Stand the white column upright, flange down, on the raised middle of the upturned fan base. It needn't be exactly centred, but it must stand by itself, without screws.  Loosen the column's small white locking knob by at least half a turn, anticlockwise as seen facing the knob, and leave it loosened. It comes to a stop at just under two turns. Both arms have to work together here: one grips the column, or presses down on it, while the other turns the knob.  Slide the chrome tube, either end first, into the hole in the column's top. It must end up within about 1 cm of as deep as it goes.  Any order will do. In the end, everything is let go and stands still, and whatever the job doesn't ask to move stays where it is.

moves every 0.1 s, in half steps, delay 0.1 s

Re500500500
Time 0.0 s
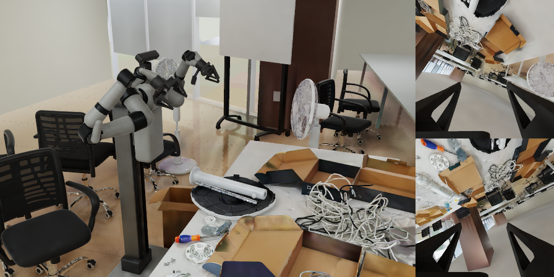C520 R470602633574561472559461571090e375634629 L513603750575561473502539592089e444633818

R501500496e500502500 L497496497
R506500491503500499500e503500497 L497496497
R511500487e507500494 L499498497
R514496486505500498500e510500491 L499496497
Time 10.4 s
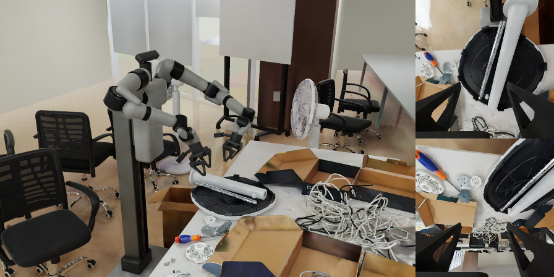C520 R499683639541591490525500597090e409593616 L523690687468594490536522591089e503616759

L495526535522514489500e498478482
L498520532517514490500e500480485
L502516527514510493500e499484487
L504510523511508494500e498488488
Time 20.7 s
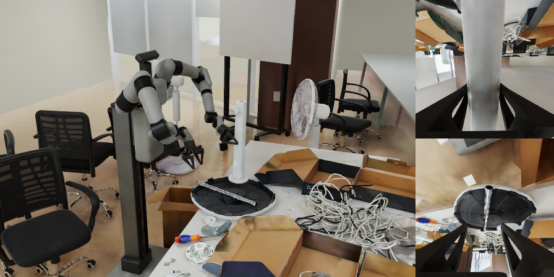C520 R485707705533591475559500581067e449632636 L542671699568528432571500571051e486603797

R503498503 L503494499
L503494497
L501494496
R503500503 L501494496
R503500503 L503494499
L503494499
L503494499
L503494499
L503494499
L503494499
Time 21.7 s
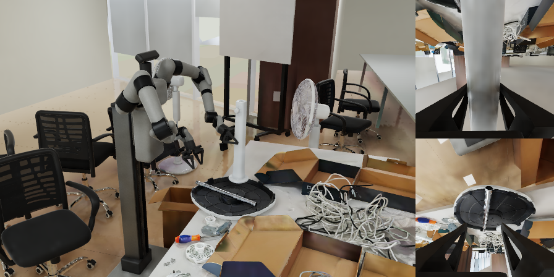C520 R486707706534591475559500581067e450631637 L542670699568527432571500571051e486603797

L503494499
hold
hold
hold
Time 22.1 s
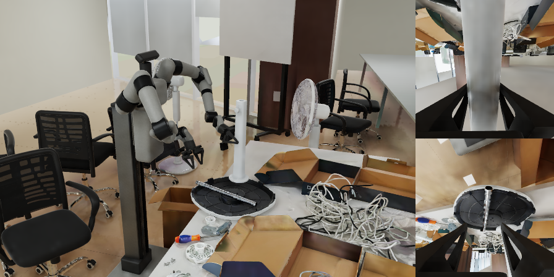C520 R486707706534591475559500581067e450632637 L542670699568527432571500571051e486603797

hold
R510528497500502500488
R517556496500504500488
R515562495499504502494
R510560502501502503493e507524520
R514556503502502501493e509520521
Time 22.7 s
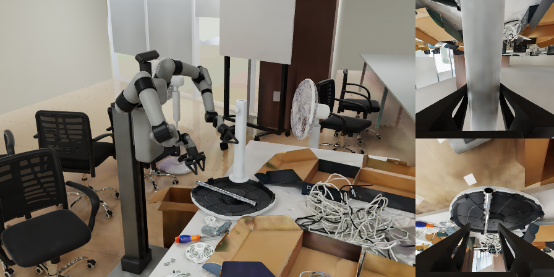C520 R489717704534590474561500579053e450636639 L542669699568527432571500571051e486603797

R511544500
R501540503
R501536503
R502532501
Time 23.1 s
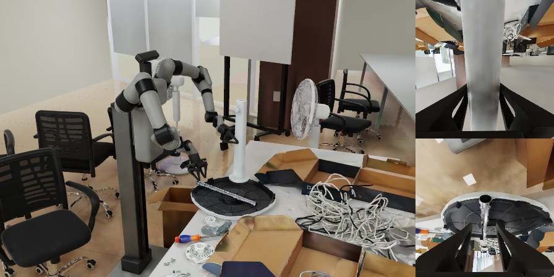C520 R492726704534590474562499579047e451640642 L542669699568527432571500571051e486603797

R501524503
R501520503
R499516502
R499514502
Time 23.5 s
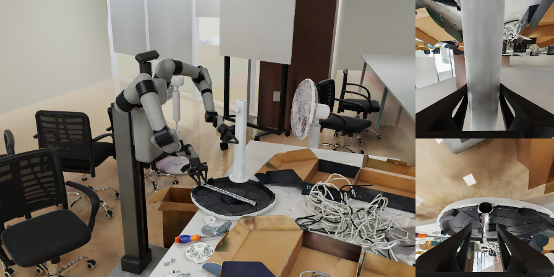C520 R492731703534590474562499579047e450642643 L542669699568527432571500571051e486603797

R499514504
R499516502
R499516502
R499510502
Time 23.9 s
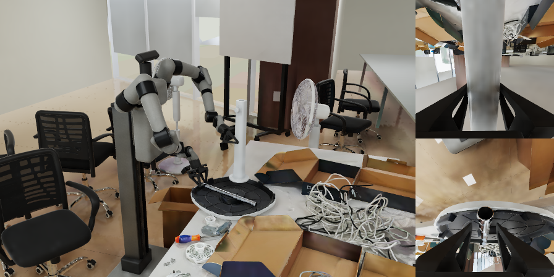C520 R493733703534590474562499579047e450644644 L542669699568527432571500571051e486603797

R497504503
hold
R499500504
R499500504
R499500504
R499500504
R497500503
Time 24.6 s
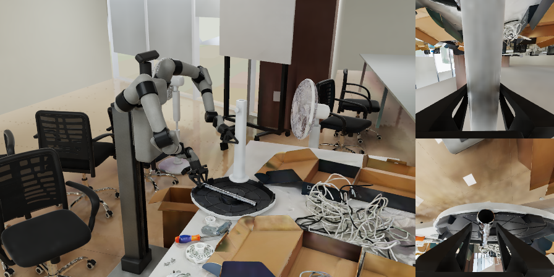C520 R493734703534590474562499579047e450644644 L542669699568527432571500571051e486603797

hold
hold
R497502501499500502460
R497502501499500502460
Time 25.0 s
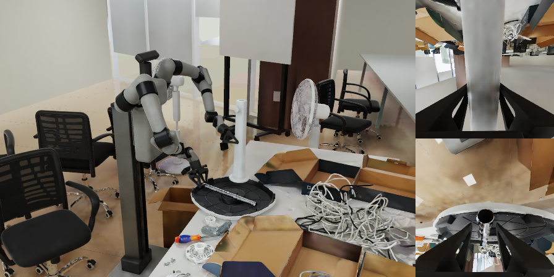C520 R493734703534590474562500579040e450644644 L542669699568527432571500571051e486603797

R499500502500500500468
R500500500500500500479
R498500499500500500479
R498500499500500500479
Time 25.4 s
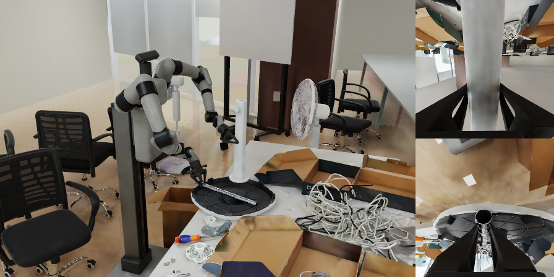C520 R493734704534591474561500579021e450644644 L542669699568527432571500571051e486603797

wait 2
R499472497
R498440499
R503422499
R506454490
R504456484499506502490
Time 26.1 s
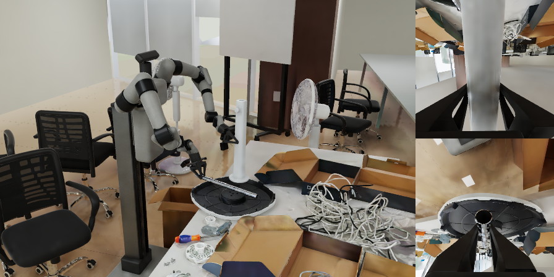C520 R493724706534591477560498580021e451639641 L542669699568527432571500571051e486602797

R500440483502508505490 Le504488489
R508422486503508503490 Le505486487
R512450485e513456490
R505456483502508505490e508454486 L497502497
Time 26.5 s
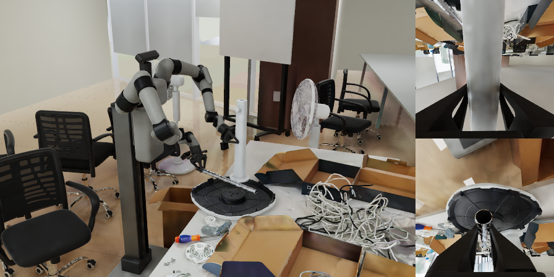C520 R493713704530593477563498578021e451632638 L543669699569527432570500571051e486601796

R503440482508512507490 L496504499
R510422487510512506490 L496504499
R511454483503508503490 L496504499
R502458479504508506490
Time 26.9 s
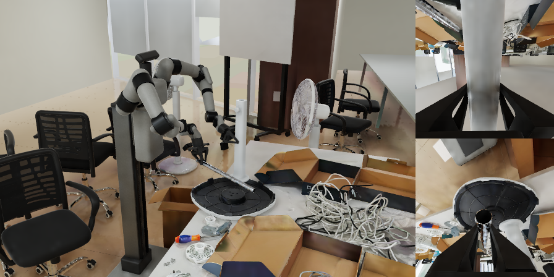C520 R494702702525595481569497573021e451624634 L542669699568527432571500571051e487601795

R499442480508512512490e489446478 Le504490489
R507424477511516511490e488432476 Le504488489
R516448482506510502490
R508454484507510503490 L503496499
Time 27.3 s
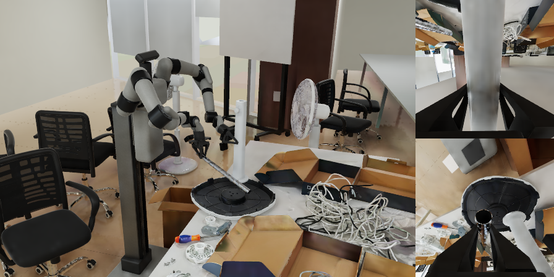C520 R493691699515598485574499567021e449615630 L542670699568527432571500571051e487600794

R502442484512512509490
R508426480511514511490e478440480
R505454483504510506490e491442494
R508452484506508502490
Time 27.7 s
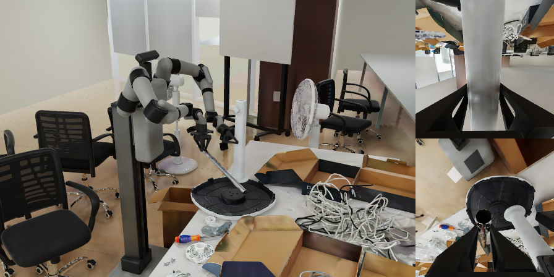C520 R494681697507599491580500560021e445608626 L542670699568527432571500571051e487599794

R506438485512512507490
R507426477512516509490 Le504490491
R499458480506510507490e480448496 Le504490491
R495460485508508507490e477440497 L501496496
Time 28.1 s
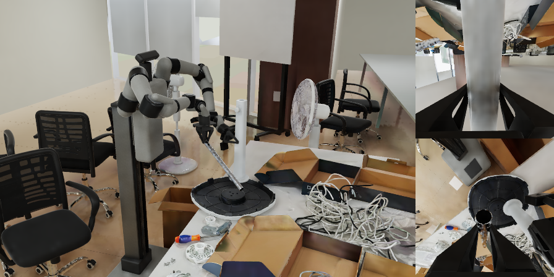C520 R495669694503600499585498553021e441602624 L542669699568527432570500571051e487599793

R506440481511512504490 L498500495
R519422473513516501490 L499500497
R505454483507510503490
R495460485508508507490e474454500
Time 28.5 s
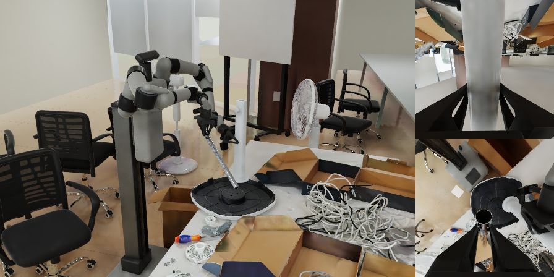C520 R497658691499600507589497545021e436593622 L542669699568527432571500571051e488598793

R498442484513512510490e467444502
R515424474514518503490
R515450478507512498490
R503458482509510504490
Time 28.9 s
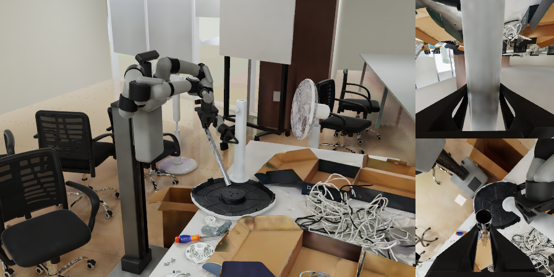C520 R497647689495598517593498538021e431586622 L542669699568527432571500571051e488598792

R500442483514514508490e468462505
R510426474515518506490e465454508 Le503492493
R509452478506512500490 Le504492491
R507452483508510501490 L501496498
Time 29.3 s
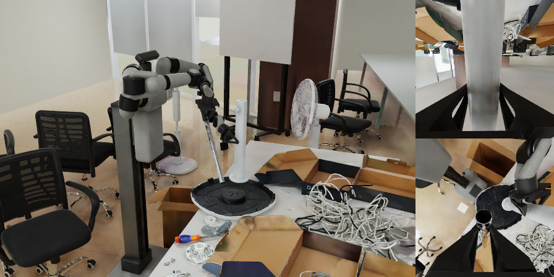C520 R497637686492596527596500529021e425581622 L542669699568527432570500571051e488598792

R503440482516512504490
R510426476518516503490
R507430472517518505490e467472506 L490508483
R505428476517518505490e468472509 L482516465
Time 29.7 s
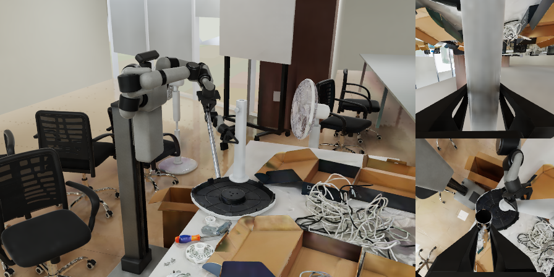C520 R498625683493592539598499520021e421578622 L542670699568527432571500571051e488598791

R505426476517518500490 L475520456
R504430478517518500490 L471522454
R506428474518518503490 L474524457
R506430474518518503490 L476522458
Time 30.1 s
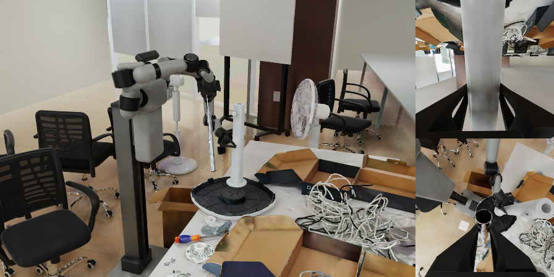C520 R499611680497586552600498509021e416574623 L538673691568527432570501571051e492601787

R506430474519518501490 L478522463
R503428477519518501490 L481524467e516514465
R503432475517518500490 L483522472e515512467
R503432477518518498490 L487518478
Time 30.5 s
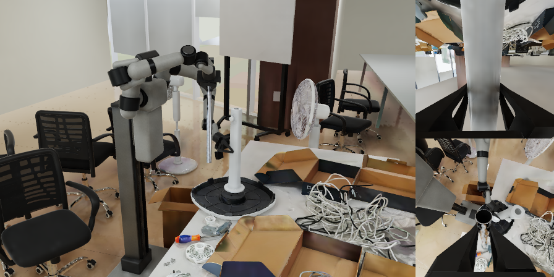C520 R501597676504577563600499496021e412572624 L535677684568527432571500571051e495605781

R503430475520518499490 L493520486
R505436476518518498490 L497522492
R507436477519518497490 L494520493
R506432479521520495490 L496516494
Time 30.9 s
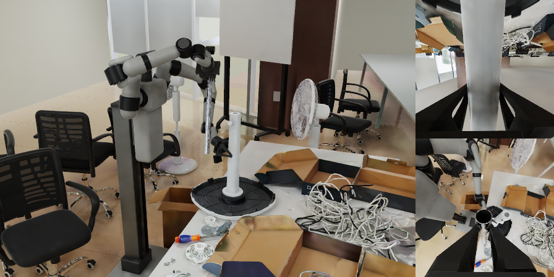C520 R502585672511568573599500485021e409570624 L533681682568528432571500571051e496608778

R507438477517518494490 L499512497e506504481
R506438474517518494490 L499512497e506500481
R508432475520522493490 L500508496
R505440476517518494490 L498512499
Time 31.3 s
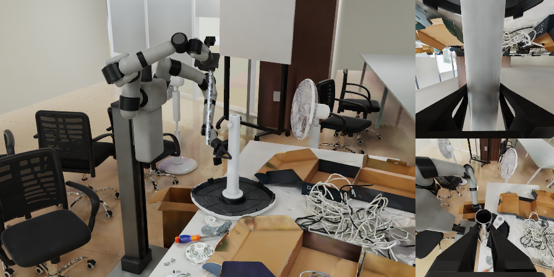C520 R503573668522557579596500473021e407569625 L533683681568526431571500570051e497609776

R503438475518518492490 L497516501
R508434473523524490490 L499518504
R504450478514518493490 L496520505
R503450477514518491490 L496518505
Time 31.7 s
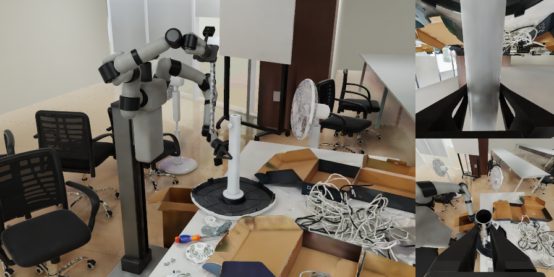C520 R505562664536544582592500460021e403568626 L534683680568525431571500570051e497609775

R507442472522522487490 L496518505
R508434462526526484490 L495518507e502500490
R508432462524528484490 L493518506e502500490
R510444476521524485490 L493516506
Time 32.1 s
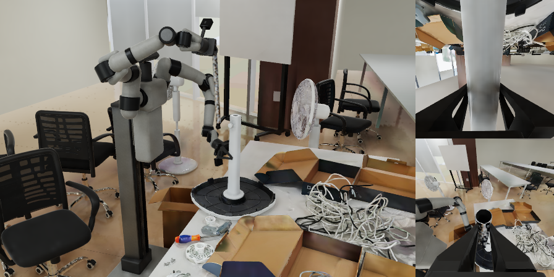C520 R507551659552528581584501446021e400568626 L534683680568524431571501570051e497610774

R512454485519520486490 L495514507
R523480507512512492490 L495516507
R526498526506506496490 L493516506
R518500524 L493516506
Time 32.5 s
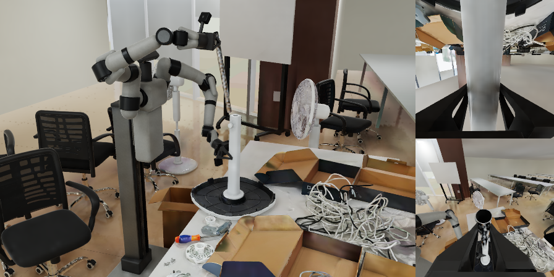C520 R511544657564514575576501435021e397567627 L534683680568524431571500570051e497609773

R512502524 L495516507
R512502520 L495516507
R511504522 L495516507
R509502521 L495516507
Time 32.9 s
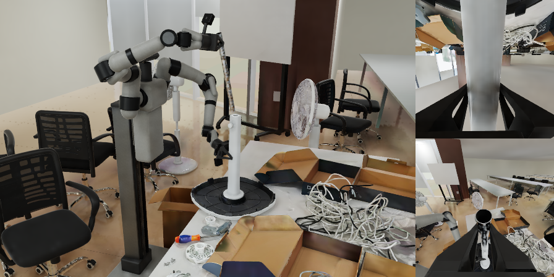C520 R514545660565514575576501435021e400568627 L534683680568524431571500570051e497609773

R509500516 L495516507
R507500514 L496514505
R507502516 L496512505
R509502516 L496512505
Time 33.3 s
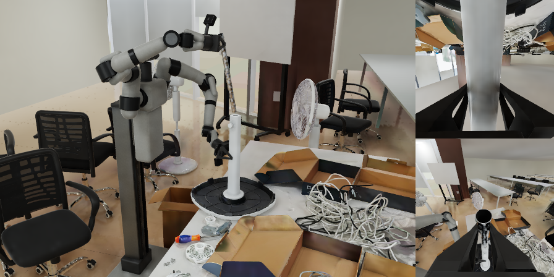C520 R516546663564514575576501435021e401568626 L534683680568524431571500570051e497609773

R506500513 L496512505
R502498507 L496512505
R499498504 L496512505
R499498504 L496512505
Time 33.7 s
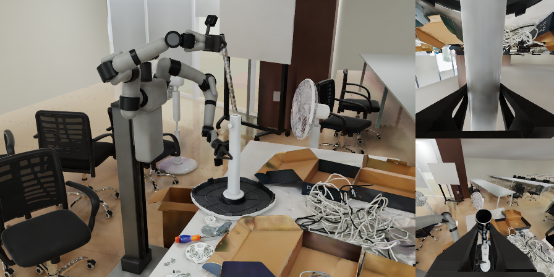C520 R517546664564514576576501435021e402568626 L534683680568524431571500570051e497609773

L496512505
L496512505
L496512505
L496512505
L496512505
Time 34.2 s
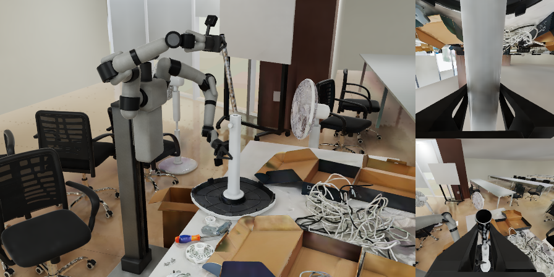C520 R517546665564513576576501435021e402568626 L534683680568524431571500570051e497609773

L496512505
L496512505
L496512505
R506508496 L496512505
R513516494 L496512505
R511522494 L496512505
R506524496 L496512505
R501520498 L496512505
